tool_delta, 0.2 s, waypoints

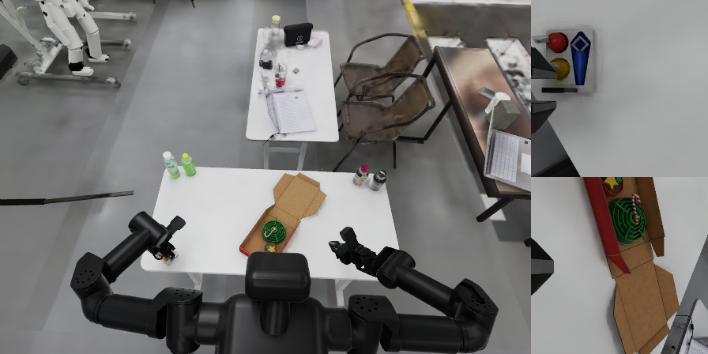R 299 1219 454, -43 71 56, 79 0 61, 0. L -404 1301 437, -1 100 1, 82 1 -57, 23. Camera 1376, 1 84 55, 100 -1 0

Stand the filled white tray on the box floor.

R500500500 L500501511500500500499
